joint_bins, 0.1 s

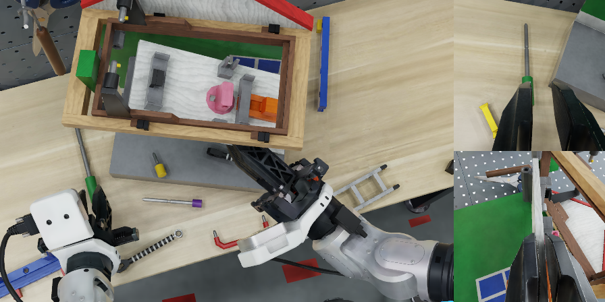R joints -36 -30 67 11 -41 13 -53, 281 8 187, 75 59 29, -11 -32 94, 7. L joints -9 23 -7 2 -34 16 8, 297 186 54, 84 -6 -54, 4 -98 17, 16. Camera 116 59 791, 26 -6 -96, -24 -97 0

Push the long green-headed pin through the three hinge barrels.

128 128 128 128 128 128 128 0 127 125 125 132 136 123 135 46
